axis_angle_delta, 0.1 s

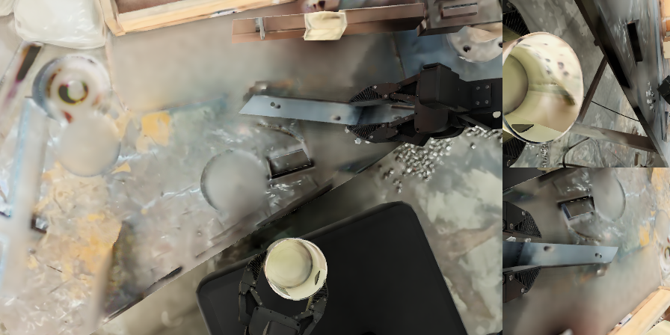R 310 -95 34, 29 63 -71, 90 -43 -1, 35. L 124 69 -82, 66 -57 -48, -66 -76 0, 94. Camera 208 134 861, 9 -6 -99, -34 -94 2

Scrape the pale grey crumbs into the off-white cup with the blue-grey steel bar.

right position: -0.9 -5.9 0.2; rotation: 0.00 0.00 -1.00 4.5; gripper: 0.0
left position: 2.1 -5.1 -2.5; rotation: -0.78 -0.56 -0.29 0.7; gripper: 5.2
